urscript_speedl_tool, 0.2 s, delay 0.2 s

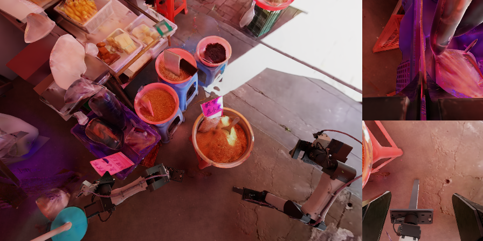R 632 876 76, 13 88 45, 96 0 -27, 87. L -421 963 -23, -55 40 73, 52 -52 68, 2. Camera 1671, 0 96 29, 100 0 0

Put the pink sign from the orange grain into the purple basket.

speedl(in_tool([0.000, 0.000, 0.000, 0.00, 0.00, 0.00]), a=5) # right
rq_move(0) # right
speedl(in_tool([0.001, 0.000, 0.000, 0.01, 0.02, -0.01]), a=5) # left
rq_move(255) # left
